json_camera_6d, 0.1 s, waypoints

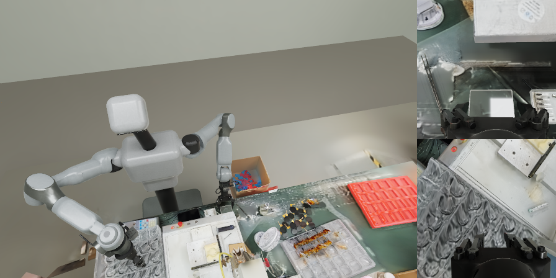R -312 582 1058, 18 70 69, 76 35 -55, 38. L 123 495 1585, 10 93 35, -98 16 -14, 88. Camera 1547, 0 -64 -77
{"right": {"position": [-0.312, 0.582, 1.058], "rotation": [0.626, -0.623, 0.469, 0.759, 0.350, -0.549], "gripper": 0.038}, "left": {"position": [0.123, 0.495, 1.585], "rotation": [0.192, 0.330, -0.924, -0.976, 0.162, -0.144], "gripper": 0.088}}

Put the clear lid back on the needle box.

{"right": {"position": [-0.313, 0.582, 1.058], "rotation": [0.629, -0.622, 0.466, 0.757, 0.352, -0.551], "gripper": 0.040}, "left": {"position": [0.125, 0.497, 1.589], "rotation": [0.187, 0.326, -0.927, -0.976, 0.169, -0.138], "gripper": 0.089}}
